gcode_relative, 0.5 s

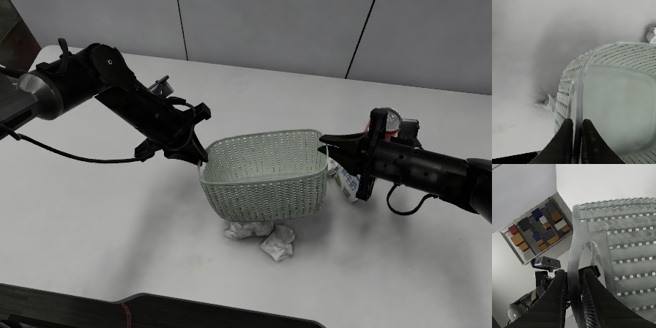R 372 -114 200, 35 88 -32, -56 -8 -83, 10. L 335 96 160, -3 -57 -82, 40 -76 51, 6. Camera 34 -39 710, 48 9 -87, 18 -98 0

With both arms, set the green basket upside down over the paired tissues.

T1 G91 G1 X-17.8 Y-21.9 Z-1.5 A6.4 B16.3 C-9.3 S4.5
T2 G91 G1 X-23.4 Y-21.5 Z11.5 A-6.3 B14.1 C11.8 S1.7
